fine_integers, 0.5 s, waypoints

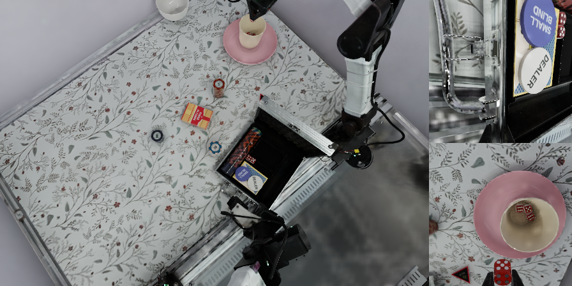R 439 -361 182, 13 9 -99, 23 -97 -6, 14. L 1 -18 35, 36 -46 -81, 17 -82 54, 11. Camera 115 71 759, 17 -15 -97, -64 -76 0
43870,-36110,18213,-30366,-3444,-2208,1390,55,-1822,3475,25466,3637,4107,1127

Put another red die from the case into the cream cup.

46001,-39946,14108,-29705,-4304,-2558,790,155,-2022,3064,25386,3659,4152,0
